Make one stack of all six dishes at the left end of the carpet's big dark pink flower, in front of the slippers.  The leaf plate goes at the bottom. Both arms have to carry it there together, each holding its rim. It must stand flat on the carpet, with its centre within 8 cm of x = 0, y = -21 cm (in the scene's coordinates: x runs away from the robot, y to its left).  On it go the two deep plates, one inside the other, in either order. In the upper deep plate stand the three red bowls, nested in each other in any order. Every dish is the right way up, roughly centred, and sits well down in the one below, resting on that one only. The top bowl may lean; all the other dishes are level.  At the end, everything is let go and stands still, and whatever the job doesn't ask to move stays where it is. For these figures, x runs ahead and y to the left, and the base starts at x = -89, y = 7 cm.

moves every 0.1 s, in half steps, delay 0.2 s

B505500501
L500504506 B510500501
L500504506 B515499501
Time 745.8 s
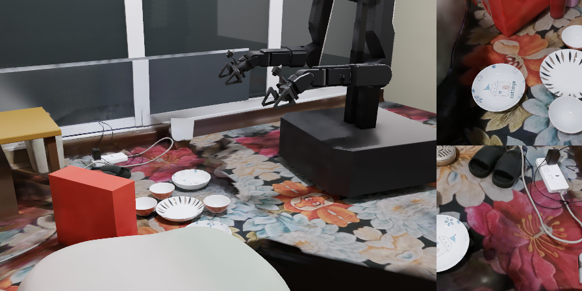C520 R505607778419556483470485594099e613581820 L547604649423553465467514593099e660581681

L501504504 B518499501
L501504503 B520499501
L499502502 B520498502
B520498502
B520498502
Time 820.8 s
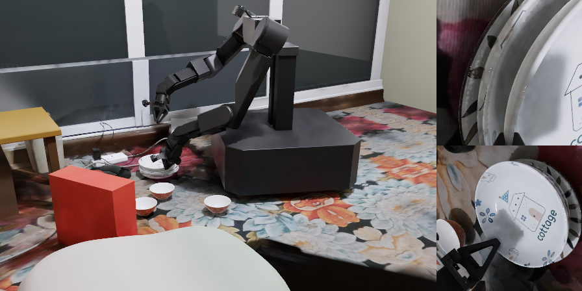C520 R422663788482580443524559577028e486595860 L438708741470588536449453572004e508625691

L497502495498498498526
L497500493498500500520
L503506482
L510494473
L514480470
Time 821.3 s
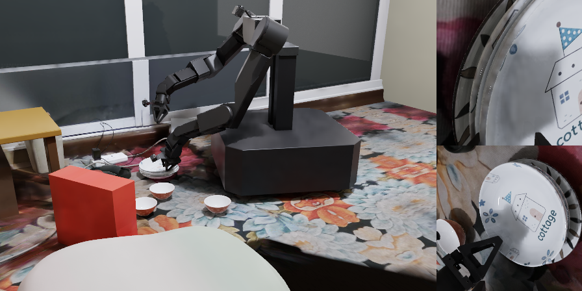C520 R422663788482580443524559577028e486595860 L437707742469588536449453572029e509625690

L518446456498498500500
L521420450
L522426416498492502500
L527450379496486499500
L540478348495482493500
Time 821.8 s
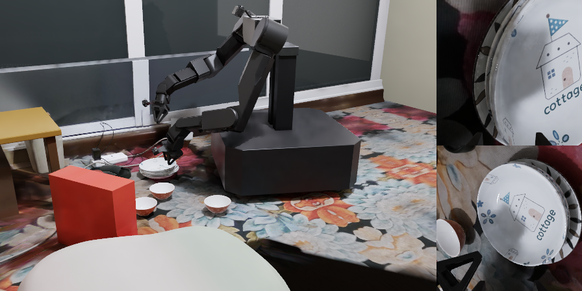C520 R422663788482580443524559577028e486595860 L441692734469589535447454571029e516625679

L545490341493480493500
L542488346493480493506
L543484353495482491506e555468413
L537492352495482493505
L536502348491480493500
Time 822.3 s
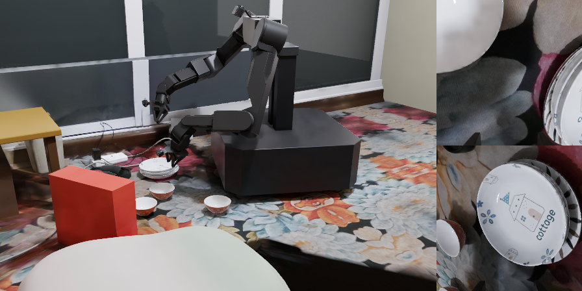C520 R423663788482580443524559577028e486595860 L450685698469591528434458563035e529621659

L524550398495484491500
L507590450497492493500
L509600479497492490500
L508580485495492489500
L503542480495496493500
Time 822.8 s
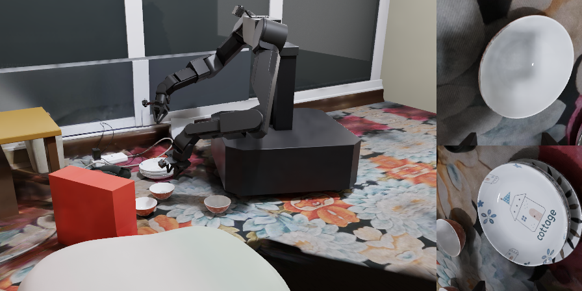C520 R422663787482580443523559577028e486595860 L451695683467591525430459558036e533619652

L505522479495498493500
L507514481495498495500
L507512481495498495500
L507512481497498495500
L507512481497498495500
L507512481497498495500
L507512481497498495500
L509514481495498495500
L509514479495498493500
L509512481497498495500
L507512481497498495500
L507512481497498495500
L502532484497498495500
L496550485495498495500
L497568490495496491500
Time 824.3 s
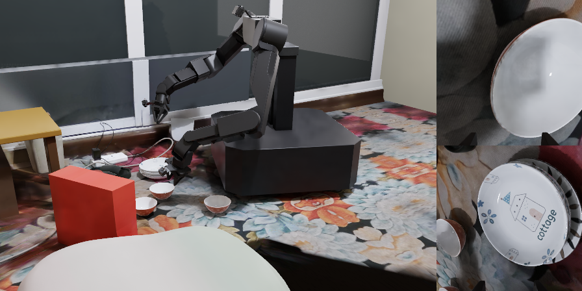C520 R422663787482580443523559577028e486595860 L450699683467591525430459558036e530621657

L499572494497496492500
L504562484495496491500
L511548477493496491500
L512530475493498493463
L511518479495498495463
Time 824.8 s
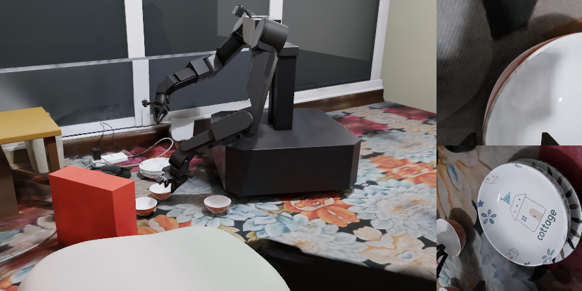C520 R422663787482580443523559577028e486595860 L448710685468591525429459557029e525622662

L508512485497500495479
L508512485
L506510485497498495500
L506508485497498495500
L504508486
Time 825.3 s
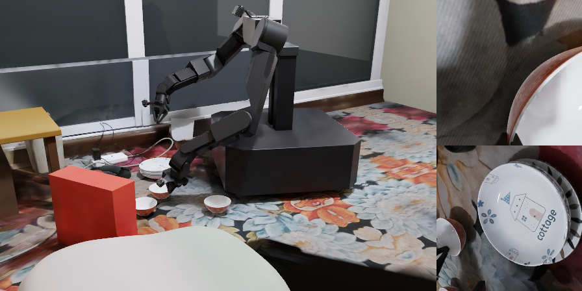C520 R422663787482580443523559577028e486595860 L448711684468592524428460557001e524622662

L504508486
L504508486
L504508486
L504508486
L506508489
L505508491
L507508491
L507508493
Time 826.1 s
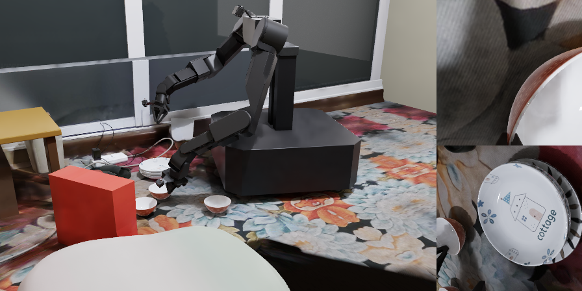C520 R422663787482580443523559577028e486595860 L448711684469592524428461557001e524622662

L507506493
L507508493
L507508493
L507508493
L507508493
L507508493
L509506495
L509506495
L507506495
L505506495
L509506495
L509482495
L509458495
L500422502
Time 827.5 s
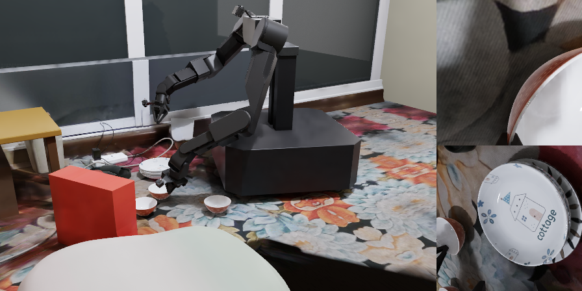C520 R422663787482580443523559577028e486595860 L449710683472593522426464557002e525621660

L489394506501504508498
L475396549505506511498
L467410590506506513498
L464444626507506509498
L458466650507506509498
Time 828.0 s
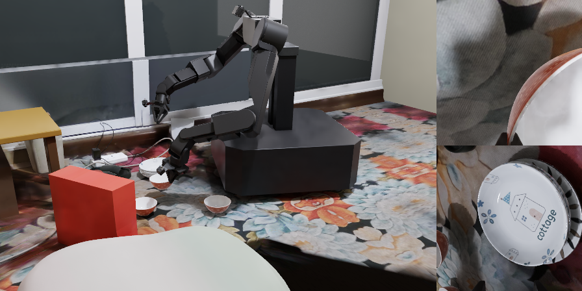C520 R422663787482580443523559577028e486595860 L449694685473594519424467556001e526621659

L459480654507506507498
L457480643507504507498
L459484627503502507498
L466490624
L469492627
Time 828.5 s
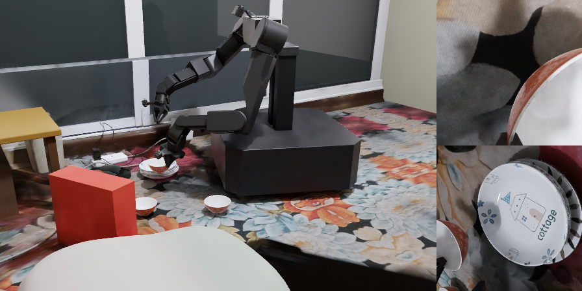C520 R422663787482580443523559577028e486595860 L441692721470593521427463557001e517626679

L467490629
L469504605
L473518585
L489530537
L497530508
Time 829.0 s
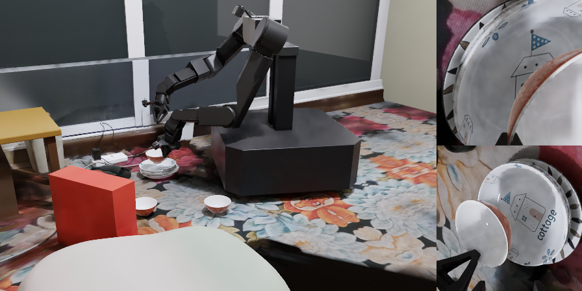C520 R422663787482580443523559577028e486595860 L435693746469592523428461558001e510627696

L493514493
L491500493
L484488496
L482484499
L482484499
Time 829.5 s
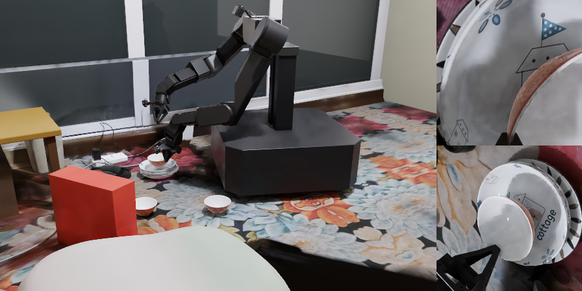C520 R422663787482580443523559577028e486595860 L437699747472593522427464559001e508626701

L482484499
L486488500
L490490503
L494494501
L496494501
